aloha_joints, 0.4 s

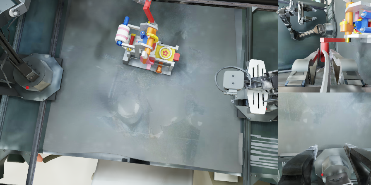R joints 15 -40 32 -4 84 16, -38 -274 239, 2 24 -97, 100 1 2, 50. L joints 53 13 1 -74 74 3, 231 34 286, -42 -85 -32, 4 33 -94, 18. Camera -196 22 919, 19 1 -98, 9 -100 1
[0.925, 0.228, 0.011, -1.294, 1.290, 0.049, 0.30, 0.262, -0.693, 0.560, -0.077, 1.461, 0.273, 0.84]

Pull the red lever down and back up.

[0.936, 0.223, 0.026, -1.286, 1.293, 0.056, 0.00, 0.262, -0.693, 0.560, -0.077, 1.461, 0.273, 0.83]
